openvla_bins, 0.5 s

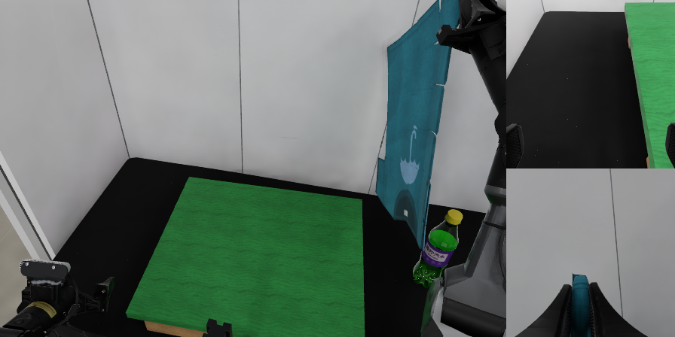R 320 -246 582, -10 -89 44, 99 -4 15, 11. L -329 218 777, 10 -18 98, 99 10 -9, 101. Camera 877, 0 -76 -66

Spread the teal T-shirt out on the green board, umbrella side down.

127 128 128 127 127 127 0 128 128 128 128 128 128 255
